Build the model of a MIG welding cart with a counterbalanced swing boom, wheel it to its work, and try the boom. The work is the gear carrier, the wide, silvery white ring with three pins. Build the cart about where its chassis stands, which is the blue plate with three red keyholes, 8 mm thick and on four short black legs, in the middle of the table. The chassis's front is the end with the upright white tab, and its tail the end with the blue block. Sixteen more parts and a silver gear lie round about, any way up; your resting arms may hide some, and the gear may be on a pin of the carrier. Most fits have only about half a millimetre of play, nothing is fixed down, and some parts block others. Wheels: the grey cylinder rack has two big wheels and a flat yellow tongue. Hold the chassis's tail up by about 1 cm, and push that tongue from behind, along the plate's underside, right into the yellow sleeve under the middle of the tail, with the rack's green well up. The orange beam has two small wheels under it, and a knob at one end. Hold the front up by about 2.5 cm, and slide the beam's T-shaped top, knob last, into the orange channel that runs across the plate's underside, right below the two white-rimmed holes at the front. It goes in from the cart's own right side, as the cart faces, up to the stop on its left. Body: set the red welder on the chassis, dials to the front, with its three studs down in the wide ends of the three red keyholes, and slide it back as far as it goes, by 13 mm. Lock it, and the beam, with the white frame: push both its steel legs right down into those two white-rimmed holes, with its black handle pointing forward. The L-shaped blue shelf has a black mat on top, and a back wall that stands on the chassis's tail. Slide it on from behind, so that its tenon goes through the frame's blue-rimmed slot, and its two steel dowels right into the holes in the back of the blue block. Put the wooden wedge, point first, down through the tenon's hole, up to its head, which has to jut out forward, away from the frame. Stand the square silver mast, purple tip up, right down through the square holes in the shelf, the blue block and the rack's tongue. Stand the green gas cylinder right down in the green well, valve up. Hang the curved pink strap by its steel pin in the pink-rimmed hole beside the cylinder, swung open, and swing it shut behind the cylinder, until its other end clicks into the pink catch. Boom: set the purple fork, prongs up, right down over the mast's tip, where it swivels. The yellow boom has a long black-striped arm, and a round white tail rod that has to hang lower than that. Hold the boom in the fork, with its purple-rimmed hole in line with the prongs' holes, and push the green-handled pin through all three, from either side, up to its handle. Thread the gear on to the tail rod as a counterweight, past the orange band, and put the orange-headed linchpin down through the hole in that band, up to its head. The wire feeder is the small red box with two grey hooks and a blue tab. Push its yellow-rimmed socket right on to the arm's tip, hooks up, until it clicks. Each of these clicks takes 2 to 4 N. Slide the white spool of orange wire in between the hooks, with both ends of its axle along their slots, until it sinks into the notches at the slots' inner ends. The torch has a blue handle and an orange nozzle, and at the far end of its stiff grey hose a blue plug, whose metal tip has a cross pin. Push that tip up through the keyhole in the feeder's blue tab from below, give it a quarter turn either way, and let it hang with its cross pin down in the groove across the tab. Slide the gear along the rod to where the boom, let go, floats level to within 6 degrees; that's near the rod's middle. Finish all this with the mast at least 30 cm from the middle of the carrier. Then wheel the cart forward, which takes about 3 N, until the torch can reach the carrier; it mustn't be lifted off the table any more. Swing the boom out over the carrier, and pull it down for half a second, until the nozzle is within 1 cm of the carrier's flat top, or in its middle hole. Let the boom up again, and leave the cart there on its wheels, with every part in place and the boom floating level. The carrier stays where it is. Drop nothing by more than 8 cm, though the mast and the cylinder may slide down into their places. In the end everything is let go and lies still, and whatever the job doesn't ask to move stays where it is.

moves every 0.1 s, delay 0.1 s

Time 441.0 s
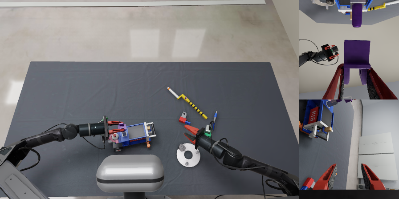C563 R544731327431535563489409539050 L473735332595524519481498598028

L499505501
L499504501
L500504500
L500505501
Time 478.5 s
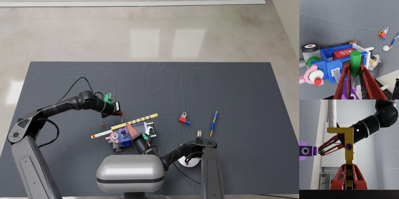C563 R476725332446496584499400495012 L467746352550586509584449517012

R499510502499503501490
R500509501
R499508501499501500490
R500507502499502499490
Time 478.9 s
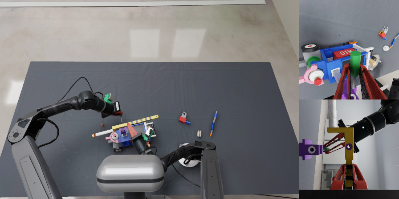C563 R477729334449497586499400496012 L467746352550586509584449517012

R500507502
R499507501499501500490
R499507501
R500506501499501500490
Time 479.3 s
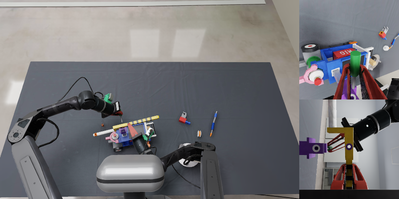C563 R478731334451498587498400497012 L467746352550586509584449517012

R500505501
R500505502499502500490
R500505502
R499504501
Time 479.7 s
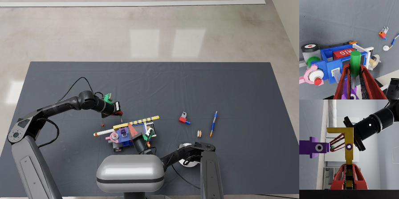C563 R478733335452499588498400498012 L467746352550586509584449517012

R499503500
R499503500500501500490
R499504500
R499504500
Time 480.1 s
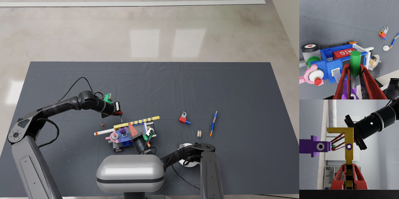C563 R478734335453499588498400498012 L467746352550586509584449517012

R499504501
R499504501499501499490
R499504501
R499504500
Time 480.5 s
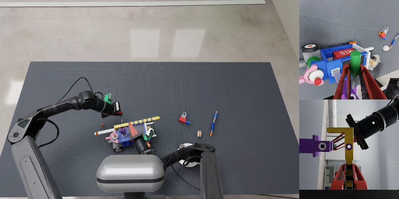C563 R479735336454500589498400499012 L467746352550586509584449517012

R498504500
R499504500
R499504500
R499503500
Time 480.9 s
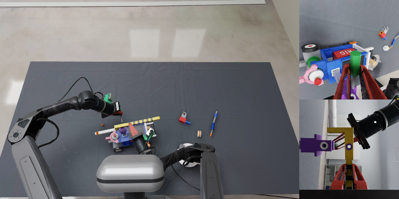C563 R479735336454501589497400499012 L467746352550586509584449517012

R498502500
R498501500
hold
hold
hold
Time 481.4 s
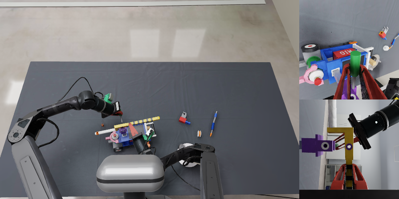C563 R478736336454501589497400499012 L467746352550586509584449517012

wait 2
R500502499
R500503499500500501490
R500504500
R501504501500499501490
R501504501
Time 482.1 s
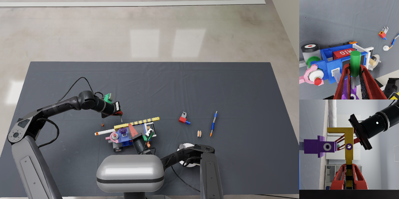C563 R478737336454500589498400499012 L467746352550586509584449517012

R502504501
R502504501499500501490
R501503501
R502503501
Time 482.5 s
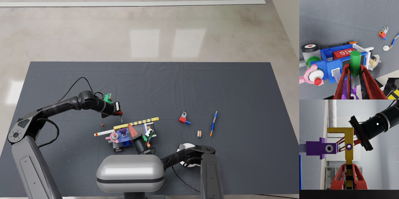C563 R478738336453500588499400499012 L467746352550586509584449517012

R502503501
R501503501500499501490
R501503501
R502504501
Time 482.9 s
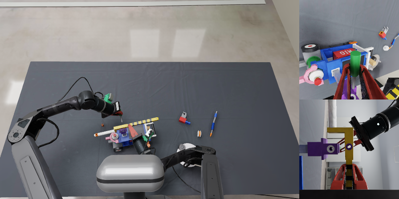C563 R478739336452499588501400499012 L467746352550586509584449517012

R502504501
R502503501500499501490
R502503501
R502502501
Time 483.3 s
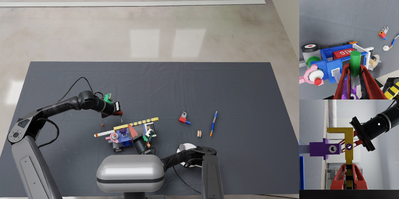C563 R478740336451499587502400499012 L467746352550586509584449517012

R501502501
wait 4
R502500501
R502501501
R502502501
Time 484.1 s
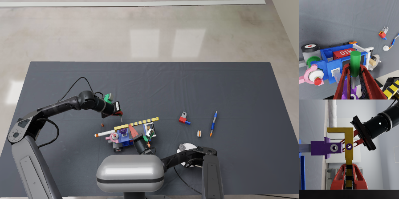C563 R478740336451499587501400499012 L467746352550586509584449517012

R501502500
R502503500
R501502500
R501503501
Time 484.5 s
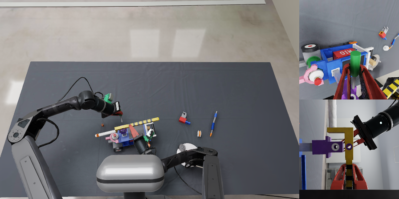C563 R478741336451499587502400499012 L467746352550586509584449517012

R500503501
R501503500
R501503500
R501503500
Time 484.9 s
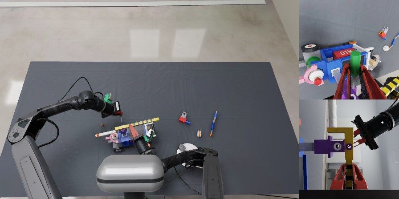C563 R478742336451499587501400499012 L467746352550586509584449517012

R500503500
R500503500
hold
R500502500
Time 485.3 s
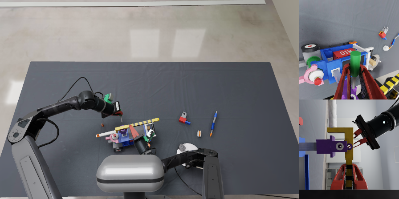C563 R479743336451499587501400499012 L467746352550586509584449517012

R500502500
R500503500
R501503501
R501503500
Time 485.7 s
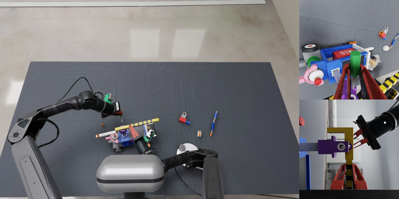C563 R478744336451499587502400499012 L467746352550586509584449517012

R501503500
R500503500
R500502501
R500502500
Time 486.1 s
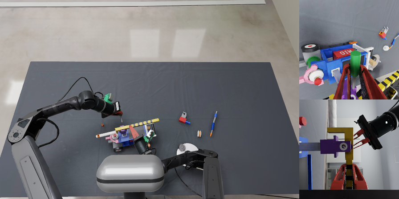C563 R478745336451499587501400499012 L467746352550586509584449517012

R500502500
R500503500
R501503500
R501503500
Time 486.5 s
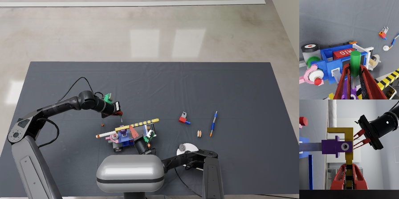C563 R478745336451499587501400499012 L467746352550586509584449517012

R501503501
R500503501
R500503500
hold
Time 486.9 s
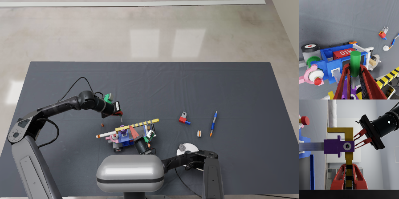C563 R478746336451499587501400499012 L467746352550586509584449517012

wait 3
L500500498
L500500496499500500490
L500500496
L499500497
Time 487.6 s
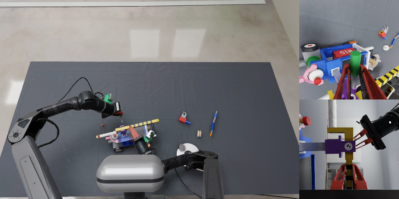C563 R478747336451499587501400499012 L468746351550586509584449517012

L499500496498500500490
L498500496
L498500498
L498500498
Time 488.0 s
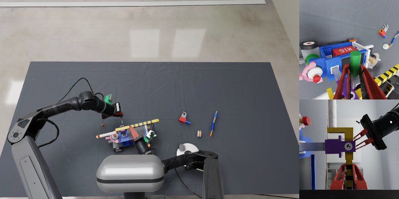C563 R478747336451499587501400499012 L468746350551586507584449518012

L499500497499500500490
L499500497
L499500497
L498500497
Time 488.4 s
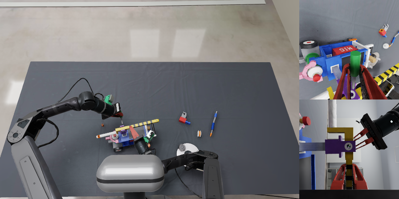C563 R479747336451499587501400499012 L468746349551586507584449518012

L498500497499499500490
L498500498
R500501500 L499500498499500499490
L499500497
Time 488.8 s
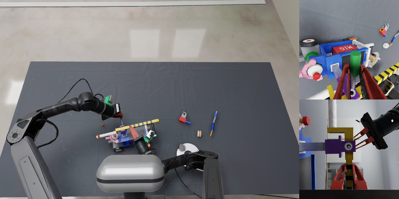C563 R478747336451499587501400499012 L468746348551586506584449519012

L498501497
L498501498
hold
hold
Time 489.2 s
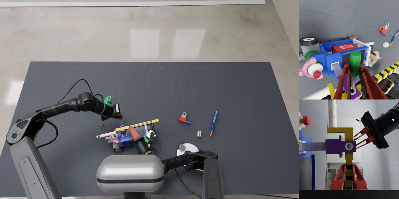C563 R479747336451499587501400499012 L468746348551586506584449519012

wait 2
L499501499
L500501498
L500500497
L500500497
hold
L500500499
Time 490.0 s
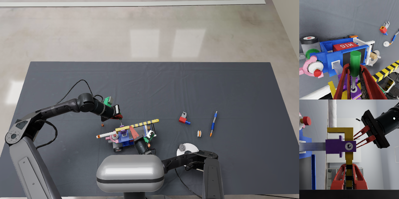C563 R479747336451499587501400499012 L468746346551586505584449519012

L501500499
L501500498
L501500498
L501500497
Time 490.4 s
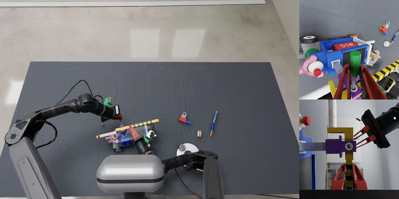C563 R479747336451499587501400499012 L468746346551586505584449519012

L501500498
L501500498
hold
L500500499
